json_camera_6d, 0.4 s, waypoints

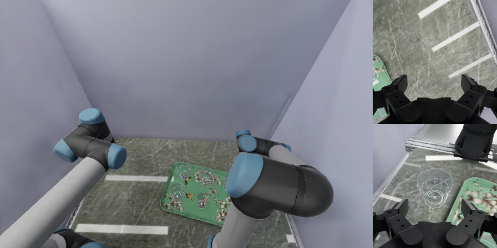R 352 333 885, 17 98 -4, -97 16 -18, 85. L -349 175 814, -1 71 71, -86 -37 36, 85. Camera 980, 1 -71 -71
{"right": {"position": [0.352, 0.333, 0.885], "rotation": [0.170, -0.069, -0.983, -0.970, 0.161, -0.179], "gripper": 0.085}, "left": {"position": [-0.349, 0.175, 0.814], "rotation": [-0.518, 0.600, -0.610, -0.856, -0.372, 0.360], "gripper": 0.085}}

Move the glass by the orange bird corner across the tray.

{"right": {"position": [0.368, 0.428, 0.883], "rotation": [0.169, -0.071, -0.983, -0.971, 0.160, -0.178], "gripper": 0.085}, "left": {"position": [-0.349, 0.175, 0.814], "rotation": [-0.517, 0.600, -0.610, -0.856, -0.372, 0.360], "gripper": 0.085}}
